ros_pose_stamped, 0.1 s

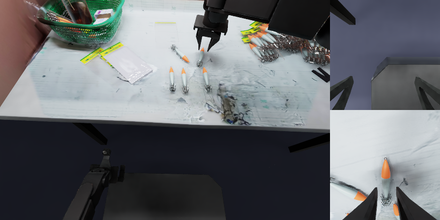R 683 -121 43, 0 0 -100, -23 -97 0, 29. L 303 255 -346, 35 -1 -94, -1 -100 1, 99. Base. Camera 220 22 400, 48 -1 -88, 2 -100 2
right_pose: {position: {x: 0.6833, y: -0.1209, z: 0.0432}, orientation: {x: 0.993, y: -0.118, z: 0.001, w: 0.000}}
right_gripper: {position: 0.0289}
left_pose: {position: {x: 0.3035, y: 0.2548, z: -0.3462}, orientation: {x: 0.984, y: -0.003, z: 0.176, w: 0.003}}
left_gripper: {position: 0.0994}
base: {forward: 0.0000, left: 0.0000, turn_left: 0.000}

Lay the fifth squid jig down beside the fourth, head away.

right_pose: {position: {x: 0.6894, y: -0.1190, z: 0.0443}, orientation: {x: 0.993, y: -0.120, z: 0.010, w: -0.002}}
right_gripper: {position: 0.0301}
left_pose: {position: {x: 0.3035, y: 0.2550, z: -0.3462}, orientation: {x: 0.984, y: -0.003, z: 0.176, w: 0.003}}
